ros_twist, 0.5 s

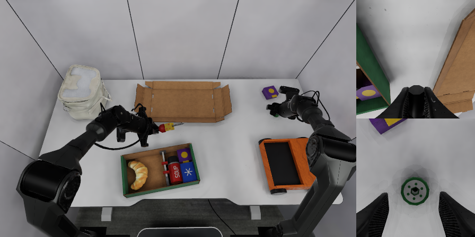R 493 -432 38, 39 -9 -92, -26 -97 -1, 52. L 374 104 111, 22 -47 -85, 98 10 19, 15. Camera 10 19 856, 49 -1 -87, -1 -100 0

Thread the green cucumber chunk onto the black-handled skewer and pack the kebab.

right_twist: {linear: {x: 0.010, y: -0.002, z: -0.025}, angular: {x: 0.00, y: 0.00, z: 0.00}}
right_gripper: {position: 0.052}
left_twist: {linear: {x: 0.000, y: 0.000, z: 0.000}, angular: {x: 0.00, y: 0.00, z: 0.00}}
left_gripper: {position: 0.000}
